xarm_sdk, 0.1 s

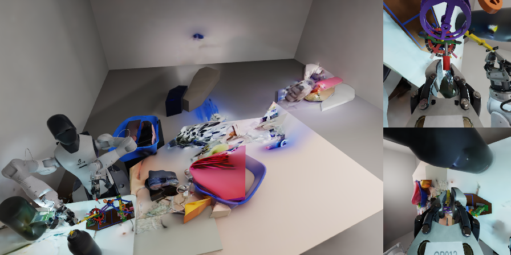R 577 -123 320, 72 40 -57, -25 -62 -74, 7. L 406 19 263, 63 -33 -70, 60 -36 71, 17. Camera 1532 217 1658, -66 42 -62, 53 85 0
right.set_servo_cartesian([577.2, -123.0, 320.1, -127.7, -20.2, -46.0])
right.set_gripper_position(47)
left.set_servo_cartesian([405.9, 19.0, 263.1, 134.7, -1.6, 60.8])
left.set_gripper_position(116)

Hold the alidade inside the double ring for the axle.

right.set_servo_cartesian([581.2, -123.5, 317.1, -128.3, -19.5, -45.3])
right.set_gripper_position(0)
left.set_servo_cartesian([405.9, 19.0, 263.1, 134.7, -1.5, 60.8])
left.set_gripper_position(0)
